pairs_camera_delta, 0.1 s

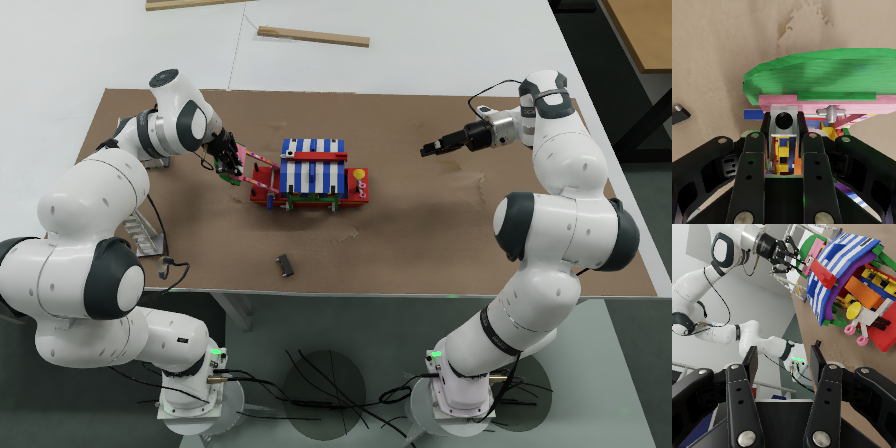R 236 -193 1059, -96 27 4, 5 4 100, 52. L -280 -156 1147, 24 46 86, 0 -88 47, 23. Camera 1126, 2 -46 -89

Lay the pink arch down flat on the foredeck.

R: grip=-1 | L: position x=-27 y=+11 z=+22 rotation rx=+0.7 ry=+10.0 rz=-4.6 grip=-23
